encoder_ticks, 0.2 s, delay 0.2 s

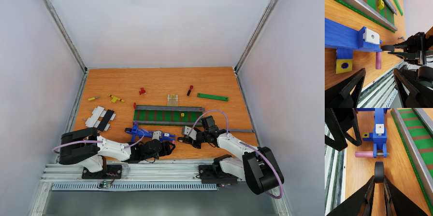R joints 19 64 18 -17 -37 -51, 165 -138 40, 13 70 -71, 98 -18 1, 16. L joints -77 87 27 23 -13 -72, 119 -45 59, 38 -70 -60, -14 -69 71, 61. Camera -173 -9 944, 52 0 -85, 0 -100 0
2265,2771,2248,1858,1622,1466,16,1174,3040,2352,2304,1902,1225,61

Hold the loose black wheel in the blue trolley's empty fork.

2265,2771,2248,1858,1622,1466,0,1175,3041,2347,2317,1889,1227,60
